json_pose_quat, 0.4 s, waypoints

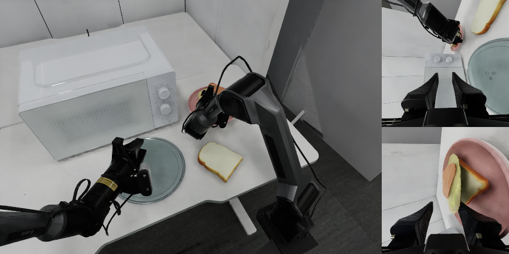R 473 -313 78, 74 -58 -34, -17 32 -93, 56. L 281 -5 190, 71 -68 -21, -24 5 -97, 30. Camera -112 21 727, 58 -26 -77, -40 -92 0
{"right": {"position": [0.473, -0.313, 0.078], "rotation": [0.289, -0.302, 0.760, -0.498], "gripper": 0.056}, "left": {"position": [0.281, -0.005, 0.190], "rotation": [0.209, -0.351, 0.694, -0.593], "gripper": 0.030}}

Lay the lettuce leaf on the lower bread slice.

{"right": {"position": [0.470, -0.313, 0.081], "rotation": [0.285, -0.301, 0.756, -0.506]}}
